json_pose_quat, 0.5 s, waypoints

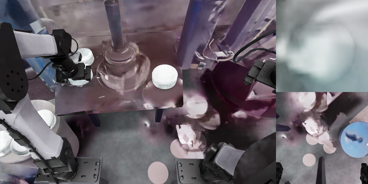R 195 -381 187, 28 -22 -93, -61 -79 0, 94. L 363 275 36, 27 3 -96, 12 -99 0, 93. Camera -82 -9 561, 58 2 -81, 2 -100 -2
{"right": {"position": [0.195, -0.381, 0.187], "rotation": [0.058, 0.931, -0.318, 0.172], "gripper": 0.094}, "left": {"position": [0.363, 0.275, 0.036], "rotation": [0.009, -0.989, -0.059, -0.139], "gripper": 0.093}}

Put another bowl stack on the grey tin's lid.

{"right": {"rotation": [0.057, 0.931, -0.317, 0.172]}, "left": {"position": [0.408, 0.281, 0.035], "rotation": [0.009, -0.985, -0.060, -0.164]}}
